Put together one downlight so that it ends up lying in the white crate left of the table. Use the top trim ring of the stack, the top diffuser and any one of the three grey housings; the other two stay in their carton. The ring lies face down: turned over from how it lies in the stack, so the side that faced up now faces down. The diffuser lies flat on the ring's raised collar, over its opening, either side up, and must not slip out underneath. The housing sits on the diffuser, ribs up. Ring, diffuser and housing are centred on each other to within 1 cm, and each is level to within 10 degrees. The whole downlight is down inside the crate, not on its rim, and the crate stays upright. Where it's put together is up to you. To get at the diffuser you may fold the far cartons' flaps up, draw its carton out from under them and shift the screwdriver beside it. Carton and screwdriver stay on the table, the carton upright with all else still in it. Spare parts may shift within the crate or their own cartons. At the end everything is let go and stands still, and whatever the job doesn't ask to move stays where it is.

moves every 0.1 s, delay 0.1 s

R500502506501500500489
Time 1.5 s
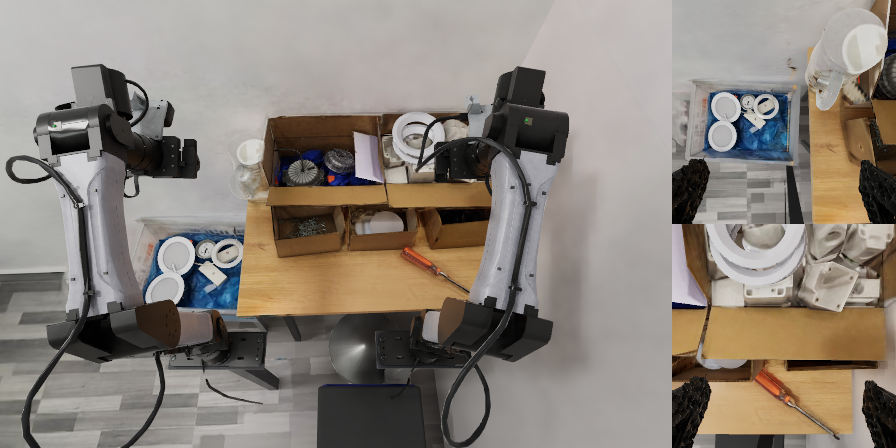C562 R558642353500589546600499502094 L422639351500586550600500500094

R501504512501500500489
R502510527502500500483
R503516540503500500488
R503521554505501500483
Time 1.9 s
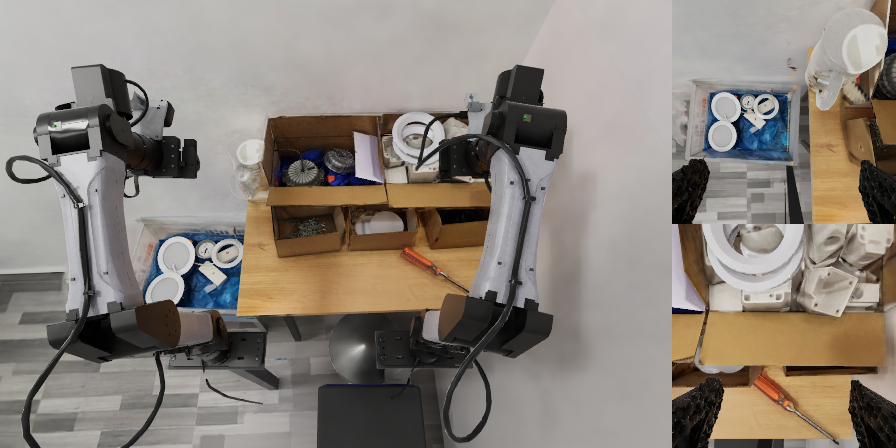C562 R559643356500589546600499502075 L422639351500586550600500500094

R503522563508501500489
R504521569510502500483
R505520572511502499488
R504517568511502499494
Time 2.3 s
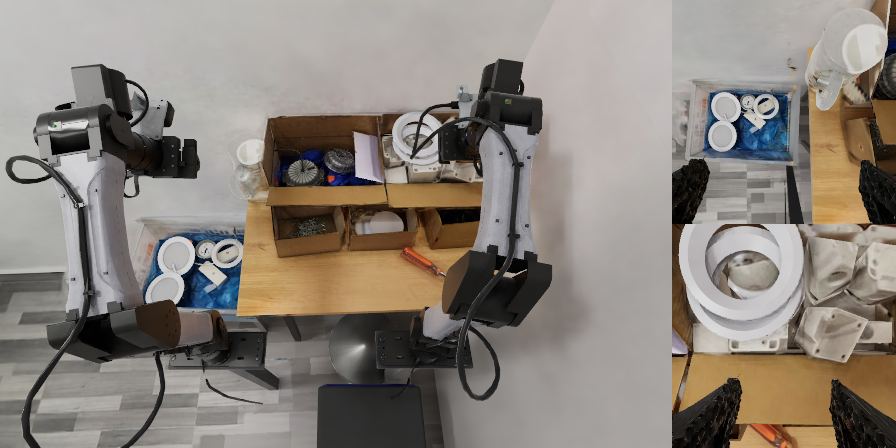C562 R560653373499588548600500502053 L422639351500586550600500500094

R503514562510501499500
R502507548510501500500
R502499538509501500500
R501491526509501499500
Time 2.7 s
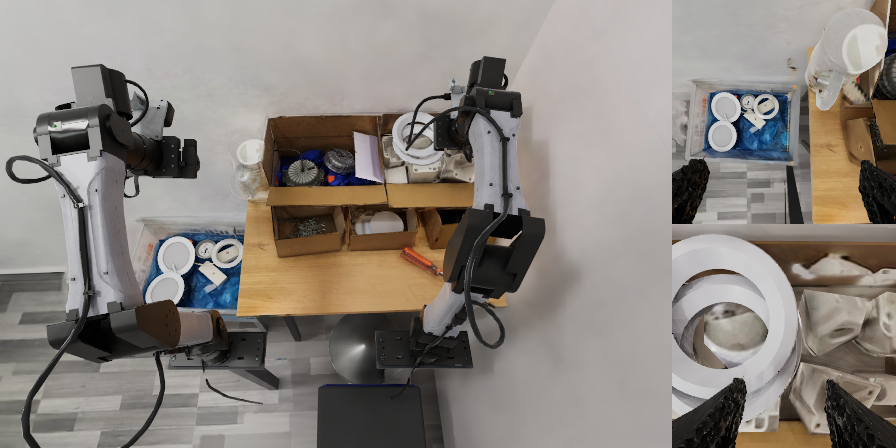C562 R561661388499586551600500502050 L422639351500586550600500500094

R500488519507501499500
R499488514506501500500
R498489512505501500500
R498491510504501500500
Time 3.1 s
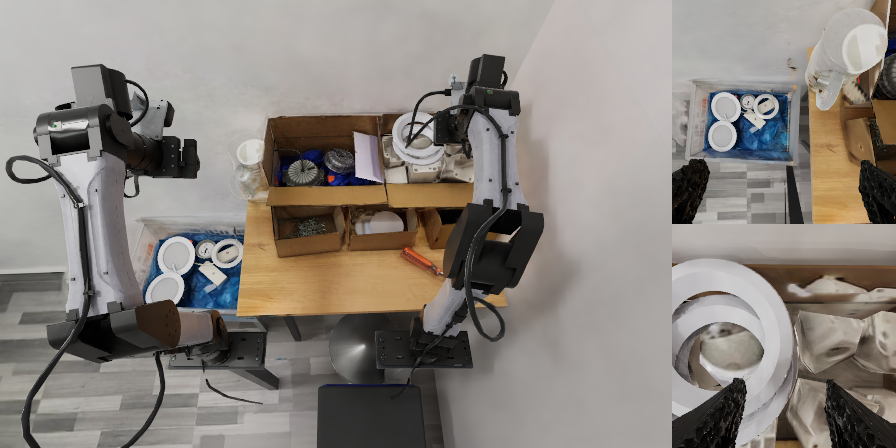C562 R562661391500584554600499501050 L422639351500586550600500500094

R498492510504501500500
R498492510504500500500
R499492510504500500500
R499492510504500500500
R499492510504500499500
R499492510504501499500
R499492509504501499500
R499492509504500500500
R499492509504500500500
R499492509504500500500
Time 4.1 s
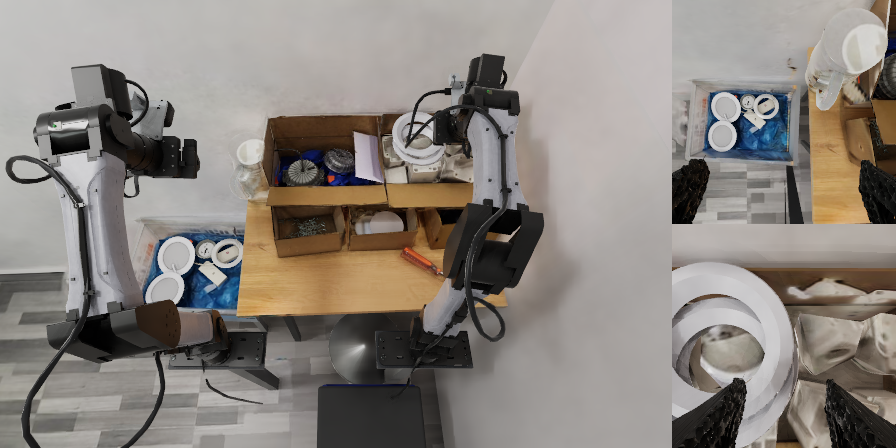C562 R561661392500584555600499501050 L422639351500586550600500500094

R499492509504500499500
R499492509504501499500
R499493509503501499500
R499493508503500500500
R499492508503500500500
R499492508503500500500
R499493508503500500500
R499493508503500500500
R499493508503500500500
R500493508503501500500
R498502506501500501500
R497511505500499502500
R496517511
R496523517501500503500
R495523523502500503500
R494521526504500503500
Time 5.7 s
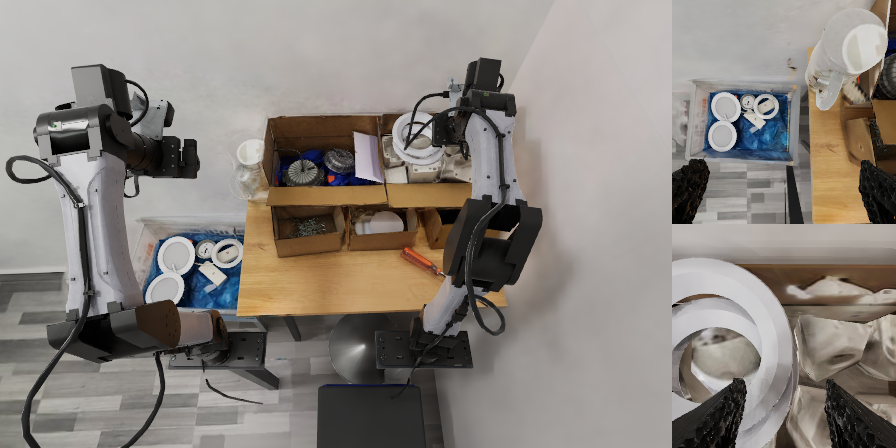C562 R562665394500584554600499500050 L422639351500586550600500500094

R493515523504499503500
R493511520504499502500
R494506514504499502500
R494504510503499502500
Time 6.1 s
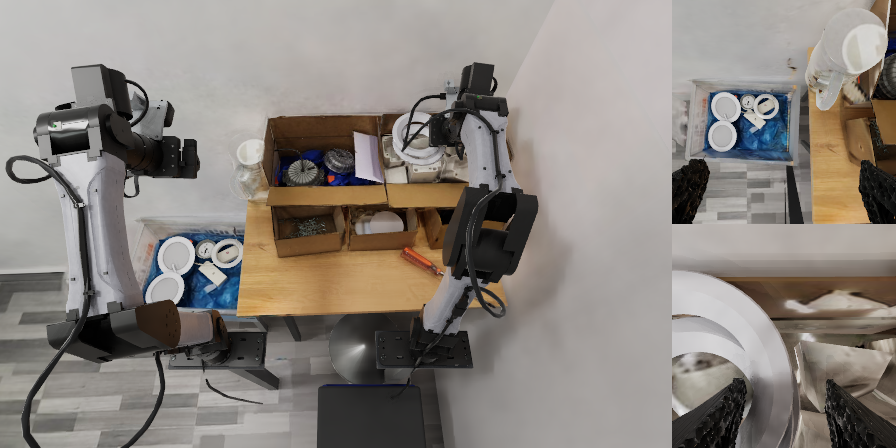C562 R562670399500583555600500500050 L422639351500586550600500500094

R495500508502499502495
R496496507503500501495
R496496507502500501490
R496496507502500501490
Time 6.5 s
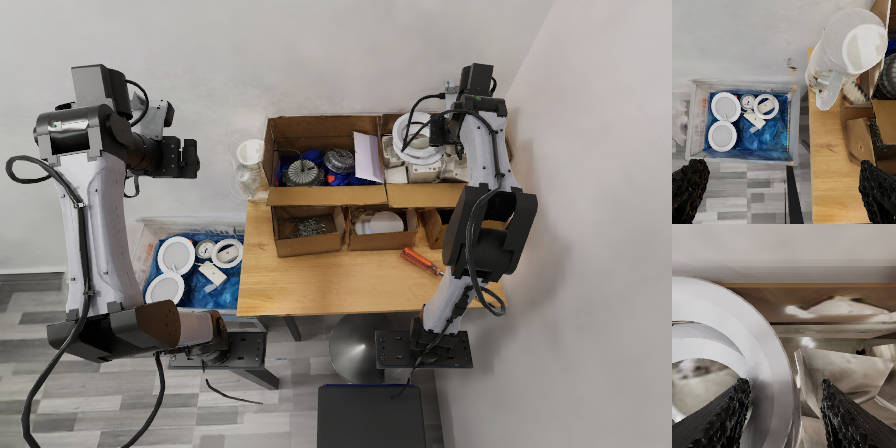C562 R562670399500583556600500500044 L422639351500586550600500500094

R497496507502500501490
R497496507502500501490
R497496507502500501490
R497496507502500501490
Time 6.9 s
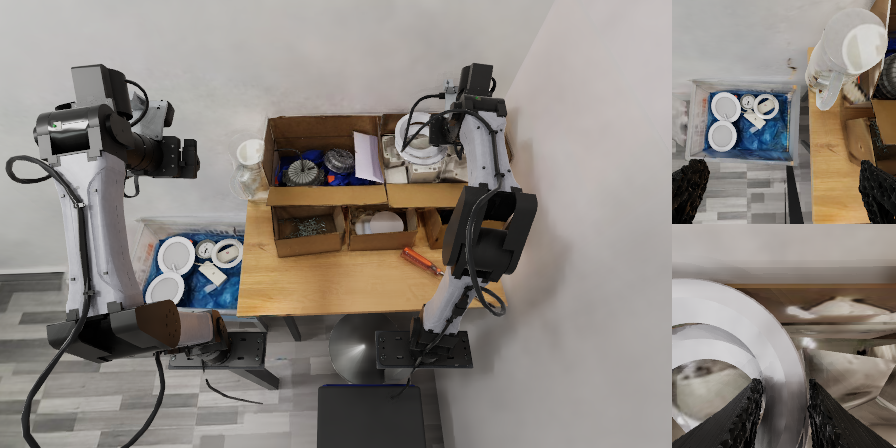C562 R562670399500583556600500500029 L422639351500586550600500500094

R497496507502500501490
R497496506502500501490
R498497505502500500495
R498497504502499500495
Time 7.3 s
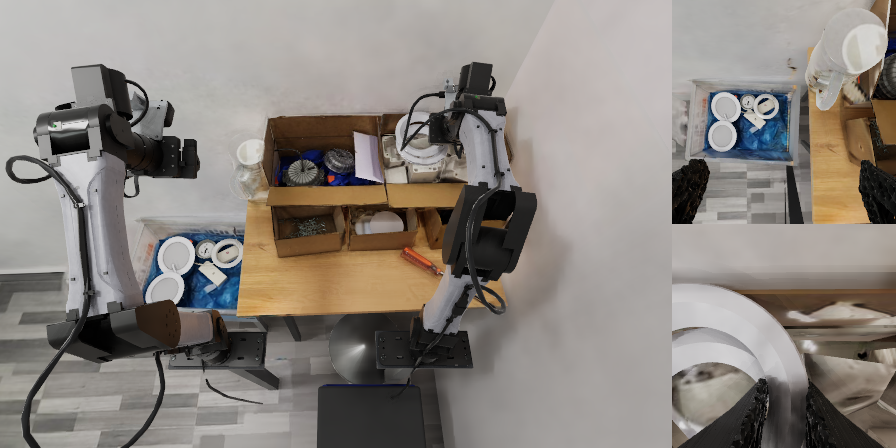C562 R561670400500583556600500500024 L422639351500586550600500500094

R499492502502499500495 L503500501501502498495
R499488500502500500505 L506500502502504496495
R497477495501500501500 L515500506505509490491
R496469488500500502500 L522499509508514485494
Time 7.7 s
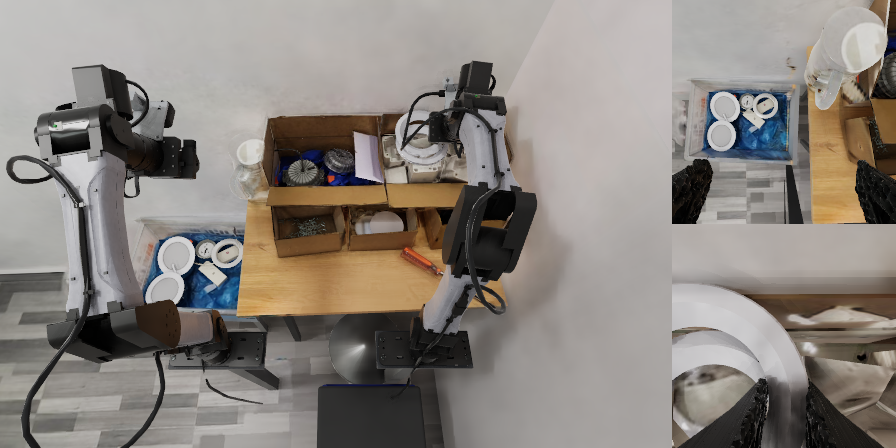C562 R561668400500582557600500500024 L423639351502587550600499499088

R486464479497500508500 L531497512512520479491
R477465470494500514500 L538492515516524475494
R461471461490500523500 L543489516518527473492
R448477453486500530500 L546484516520529471494
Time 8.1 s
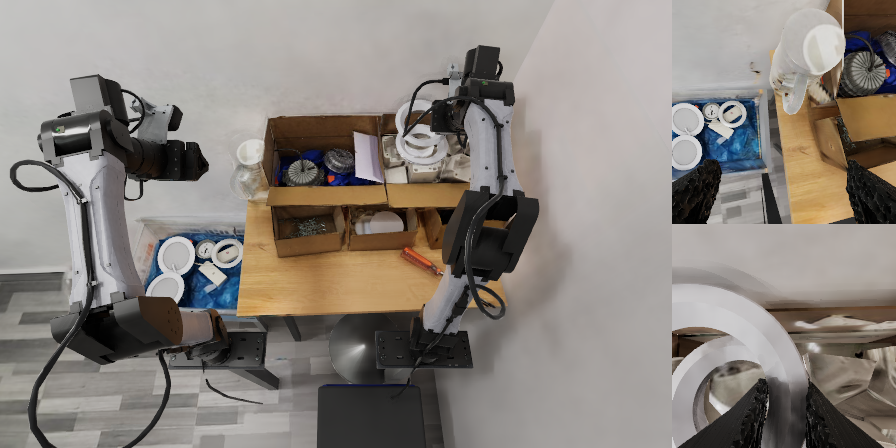C562 R559660399495582556600506499024 L429643354525582551597480485078

R437481448483500536500 L547483515521529470491
R432480445483501540500 L547483515521529470494
R431476444483502542500 L546485515521529469492
R430475444483502543500 L544484516521529469494
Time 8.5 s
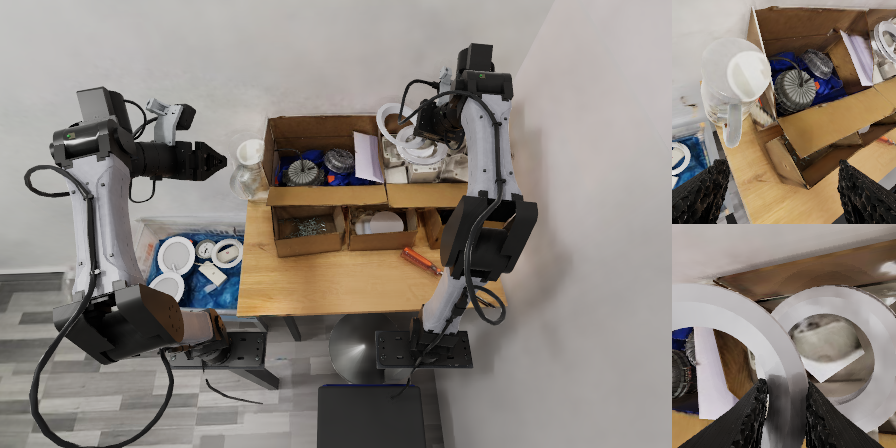C562 R543657389470584545593536494024 L440643358557564551582459460068

R429479443481501544500 L544483515521529468491
R429482444480501545500 L543481513521529468494
R430481446480501545500 L544481510521529468494
R432476450482502545500 L542480508521528468500
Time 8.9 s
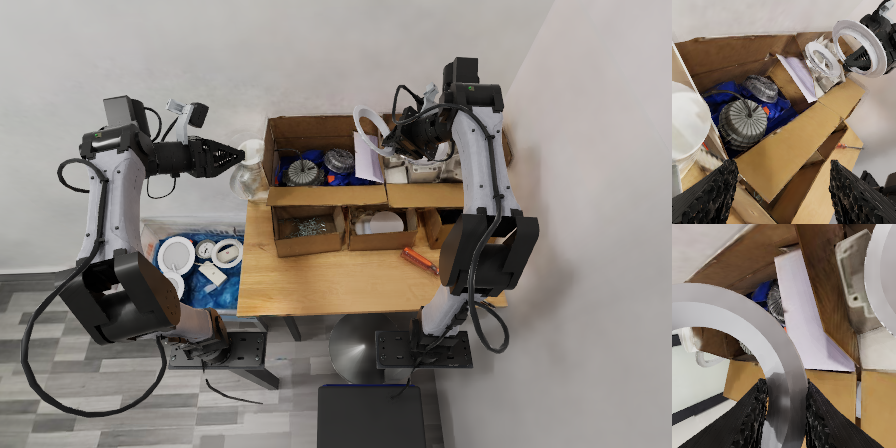C562 R523655376440573532572567482024 L451644363583538541556445438058

R434470456485502545500 L541483507518524471500
R435468459486502545500 L540484507514521475500
R442467466489502542500 L537478503513516482500
R449467471491502539500 L536469499514513487500
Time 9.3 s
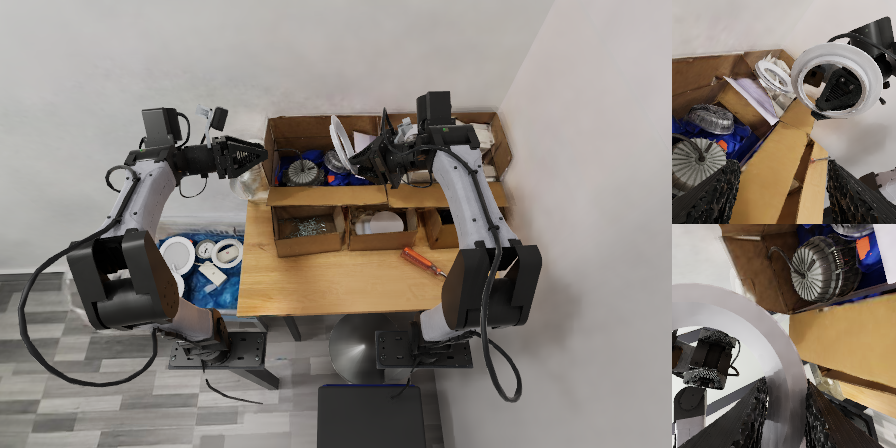C562 R503654362417550524540584464024 L463647367595512528530441425056

R463466481495502532500 L532469495513510491500
R473466486498500525500 L529473492510508494500
R485468493501499517500 L518476492508506496500
R493474494504499511500 L506480496507502498500
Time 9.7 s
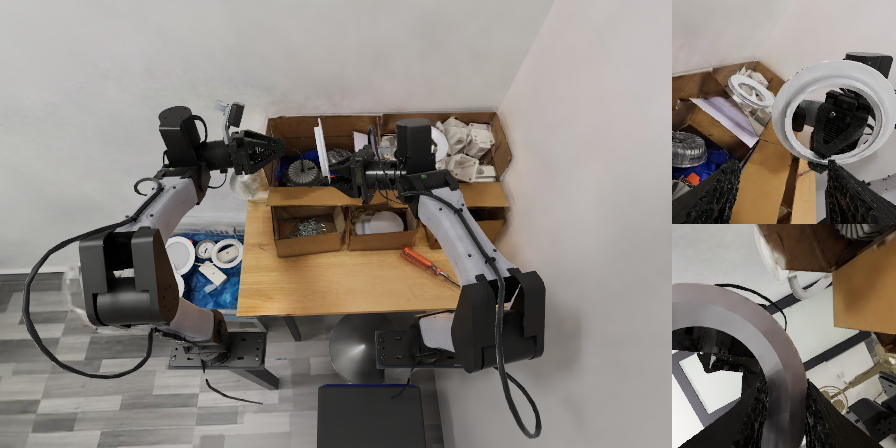C562 R491651357407528523515587453024 L472643367598502520518444419056

R498481492504498507500 L501487497505501499500
R499488490504498505500 L501492497503501499500
R500490489504497503500 L500494497
R500492488504497503500 L500496497
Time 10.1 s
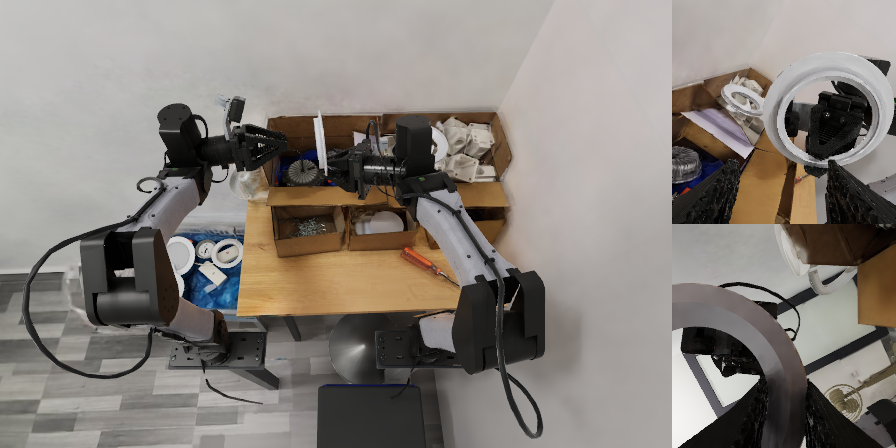C562 R490647358406523525509588453024 L473640367598500519516447417056

R500492488504497502500 L500497497
R500492488504497502500 L501498497
R500492488504497502500 L501498497
R500492488504497502500 L500498497
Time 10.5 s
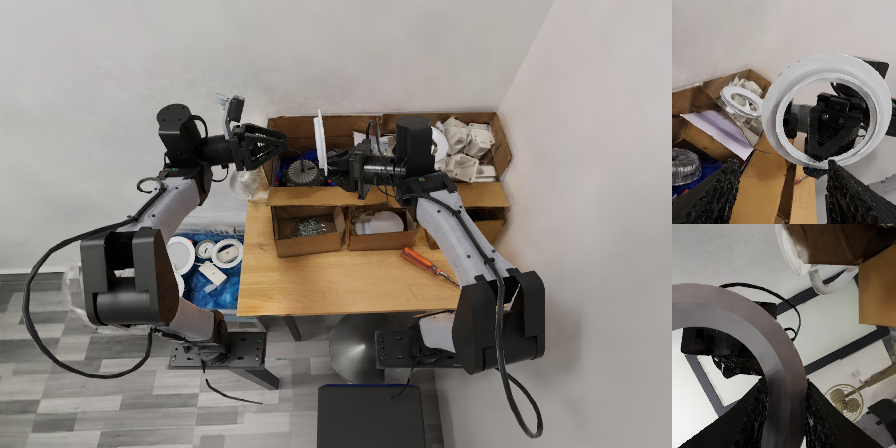C562 R490647358406523525509588453024 L473640367598500519516448416056

R500492488504497502500 L500498497
R500492488504497502500 L500498497
R500492488504497502500 L501498497
R500493490504497502500 L501498497
R500497494502498501500 L500498497
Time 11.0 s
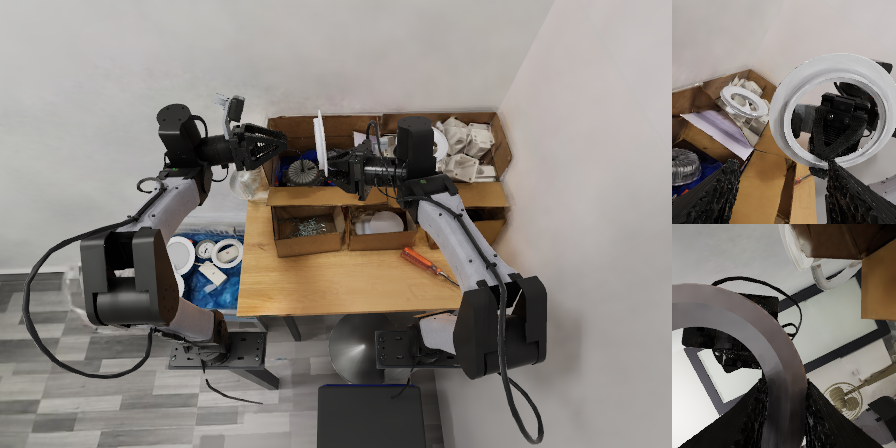C562 R490645356405521524508589455024 L473639367598500519516448416056

R500500497 L500498497
R500502499 L500498497
L501498497
R500502499 L500498497
R500502499 L500498497
R500502499 L500498497
R500502499 L501498497
R500502499 L501498497
L500498497
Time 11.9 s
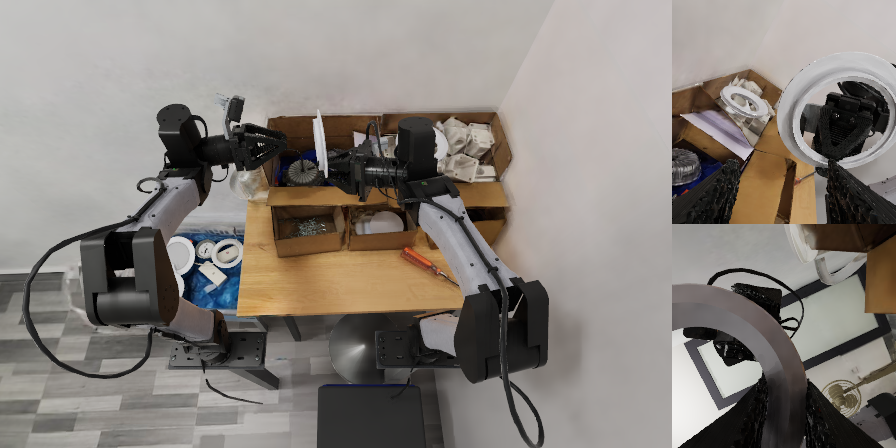C562 R490645355405520523508590456024 L473639367598500519516448416056

L500498497
L500498497
L500498497
L504494501502500500500
L508491505
L516491507
L524491508
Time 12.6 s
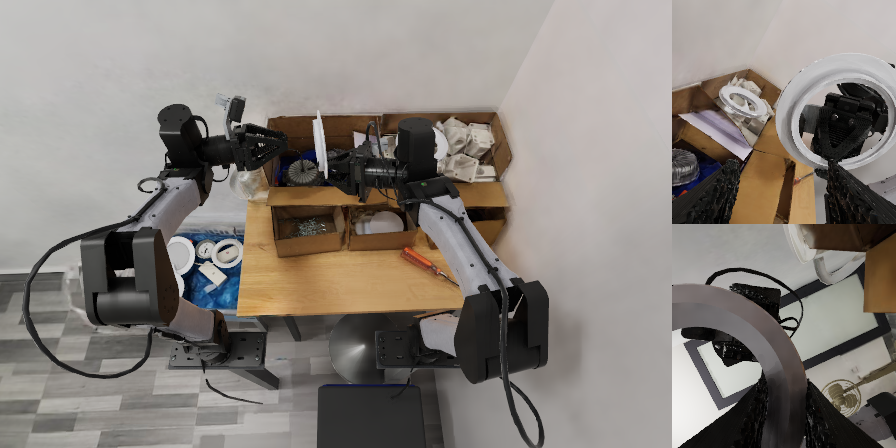C562 R490645355405520523508589456024 L474639366598499518515448416056

L530491510503498500500
L531493513502497499500
L530493514502496499500
L528492516502496499500
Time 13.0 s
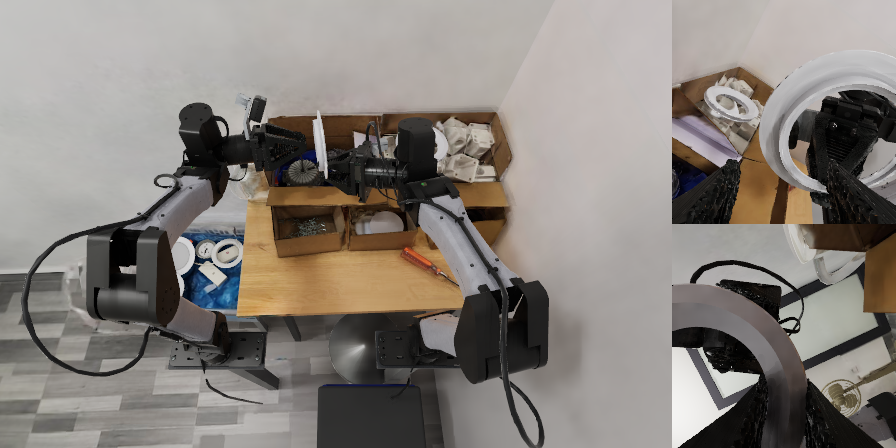C562 R490645355405520523508589456024 L484640366599500515513447416056

L522490515503495499500
L516489514504495499500
L508490512504496500500
L504490511504497500500
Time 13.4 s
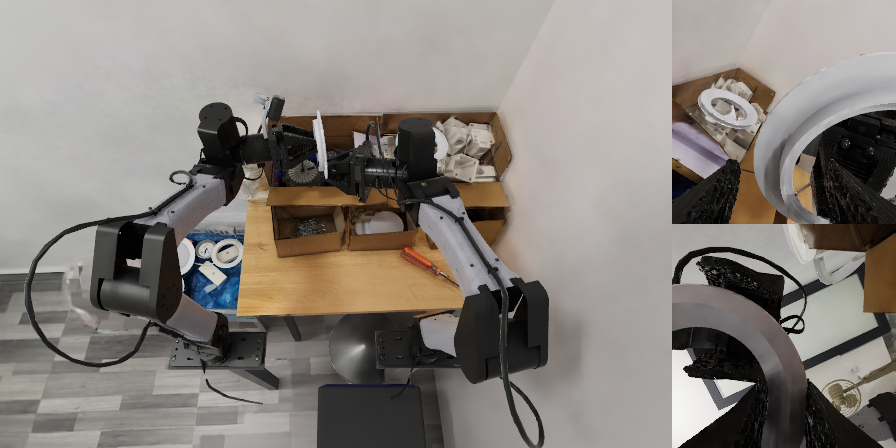C562 R490645355405520523508589456024 L491640367599500517514447416056

L502495508502497500495
L502502505500498500495
L502503504500499500490
L502503503500499500490
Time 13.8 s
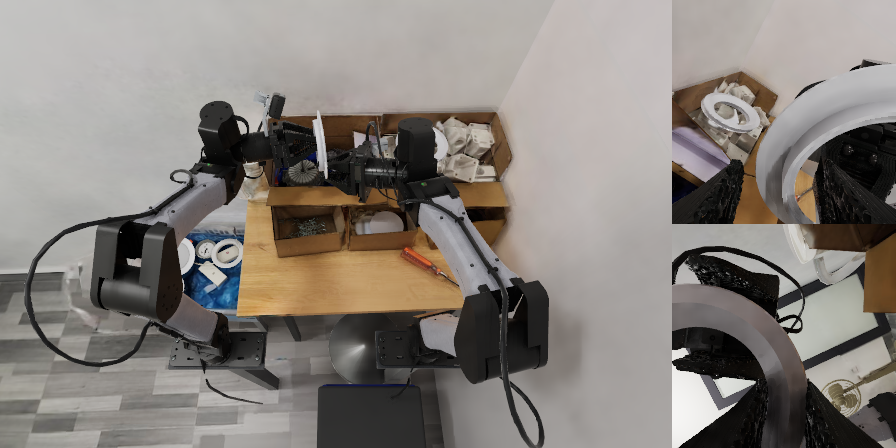C562 R490645355405520523508589456024 L491639368598500518515448416050

L502503504500499500490
L502503504500499500490
L502503504500499500490
L502503503500499500490
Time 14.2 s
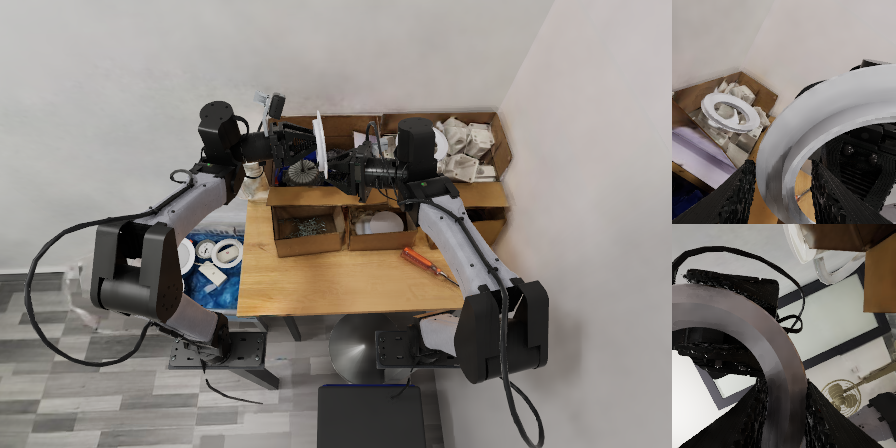C562 R490645355405520523508589456024 L491639368598500518515448416034

L502503503500499500490
L501503503500499500490
L501502502500499500490
L501502502500500500490
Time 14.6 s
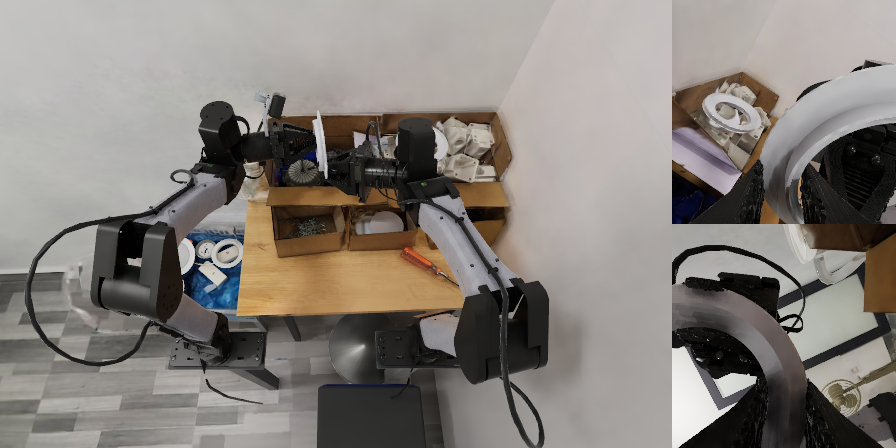C562 R490645355405520523508590456024 L492639368598500519516448416024

L501502502500500500495
L501502502500500500495
R500500501500500500527 L501502502500500500495
R500500501500500500527 L501502502500500500505
